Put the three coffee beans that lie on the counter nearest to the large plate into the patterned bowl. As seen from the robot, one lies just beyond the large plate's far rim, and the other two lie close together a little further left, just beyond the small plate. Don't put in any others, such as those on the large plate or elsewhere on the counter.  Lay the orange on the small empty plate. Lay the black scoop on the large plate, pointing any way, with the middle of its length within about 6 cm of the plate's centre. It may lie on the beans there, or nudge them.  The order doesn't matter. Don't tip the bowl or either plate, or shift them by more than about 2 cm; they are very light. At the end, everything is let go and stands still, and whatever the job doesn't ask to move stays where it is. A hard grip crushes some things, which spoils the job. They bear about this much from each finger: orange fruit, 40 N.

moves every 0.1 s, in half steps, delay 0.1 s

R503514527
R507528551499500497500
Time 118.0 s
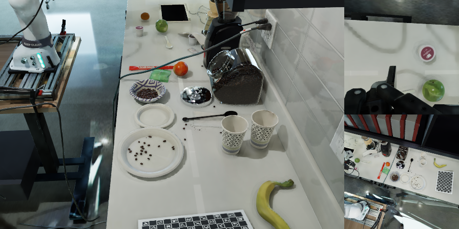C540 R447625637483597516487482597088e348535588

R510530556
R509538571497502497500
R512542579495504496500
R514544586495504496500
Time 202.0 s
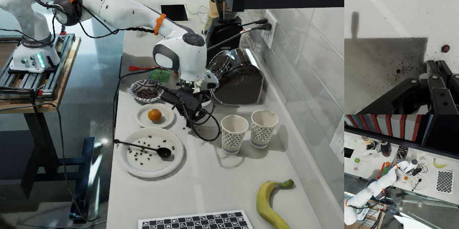C540 R514702473501600499418501557007e416613539

R496500501
R495482502
R495464502
R495436502
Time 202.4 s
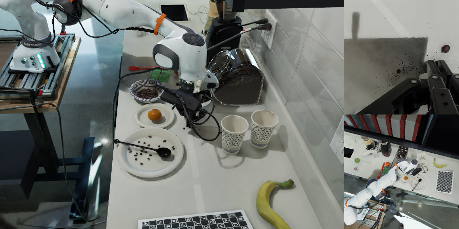C540 R513702473501600499418501557007e416612540

R496414501
R493428502
R490452505
R487478508
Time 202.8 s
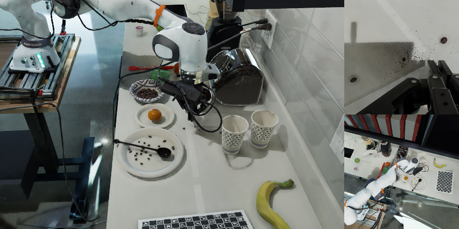C540 R515692472502600498418503557007e415606540

R484494509504500506493
R487498508
R489496507
R492492504
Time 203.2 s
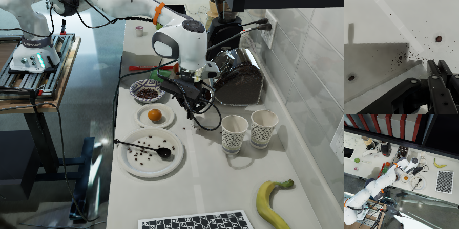C540 R514692473501600499418502557007e415604540

R497492501
R500492500
R503496499e500496500
hold
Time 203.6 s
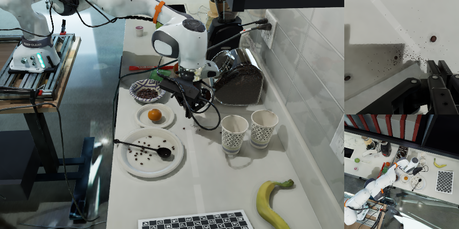C540 R512691474500600500418500557007e415604540

R503502497e500498500
R503502497e500498500
R503502497e500498500
R503504499
R503504499
R503504499
R503504499
R485488518
R470470538
R449464558
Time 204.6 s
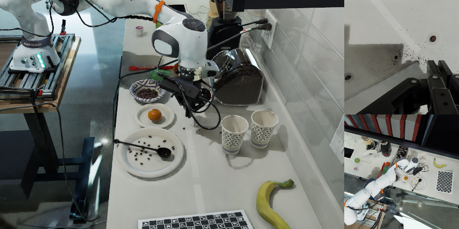C540 R512690474500600499418500557007e415602540

R431456580
R419456590
R408468599
R400478602
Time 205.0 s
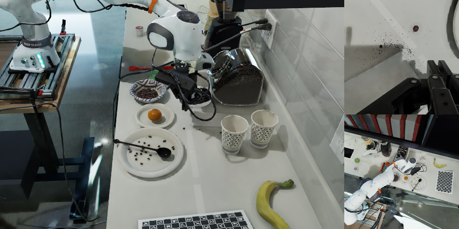C540 R508686481501600500417501556007e412587543

R398488602
R396490601
R395490598
R398488595
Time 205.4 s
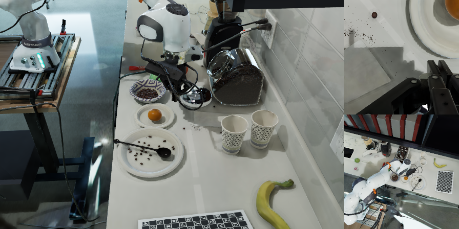C540 R499686492499600500417499556007e406572549

R399488593
R399490593
R401490592
R408504584
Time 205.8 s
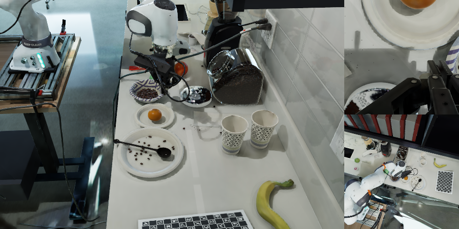C540 R489686504499600501417498556007e400562555

R419512573
R428518559
R438518548
R451510536
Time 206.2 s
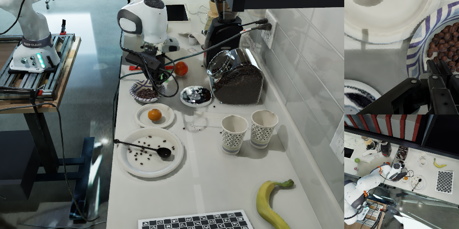C540 R480689513498600501417498556007e396556558

R461508526497504497493
R469506521497504497493
R472506518497504497493
R475506517497504497493
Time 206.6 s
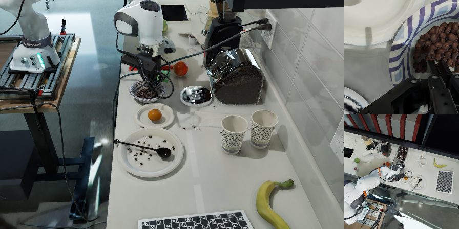C540 R477693516498600501417498556007e396555559

R477508517497504497493
R479510516497504497493
R479510516497502497493
R483506513495502496493
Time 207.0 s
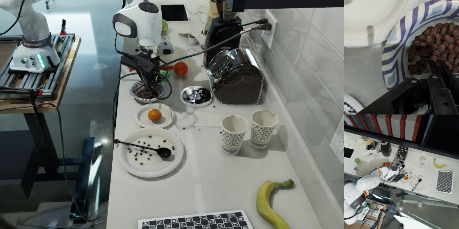C540 R476694518498600501418498557007e396555559

R483504511495502496493
R487502508497502497493
R485500505
R485498505497504497514
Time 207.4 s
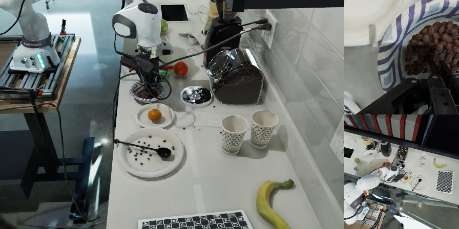C540 R475695518498600501417498556007e396555559

R485498505497504497514
R485496505497502497513
R488494504
R490490503
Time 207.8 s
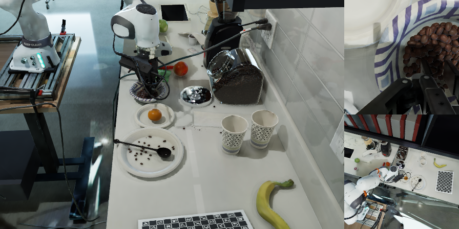C540 R474696519500600501418499557021e395555560

R496490501
R496492499
R499496497
hold
